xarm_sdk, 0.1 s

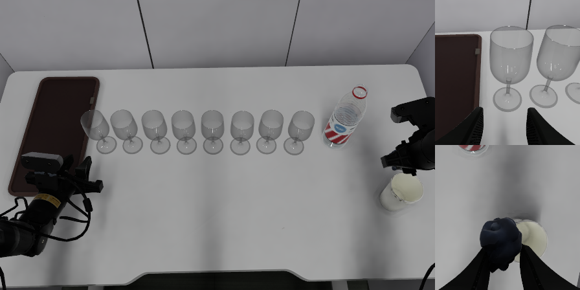R 315 -368 200, 25 -6 -97, 17 -98 10, 24. L 358 316 110, 89 -14 -43, -15 -99 1, 36. Camera -4 1 866, 47 0 -88, 0 -100 0
right.set_servo_cartesian([314.9, -367.9, 200.1, 173.9, -13.8, 11.1])
right.set_gripper_position(200)
left.set_servo_cartesian([358.3, 315.9, 110.2, 178.3, -64.5, -6.8])
left.set_gripper_position(301)

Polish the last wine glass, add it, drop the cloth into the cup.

right.set_servo_cartesian([292.5, -412.5, 174.4, 176.5, -8.6, 2.8])
right.set_gripper_position(0)
left.set_servo_cartesian([357.0, 312.7, 113.9, 178.6, -64.6, -7.8])
left.set_gripper_position(306)
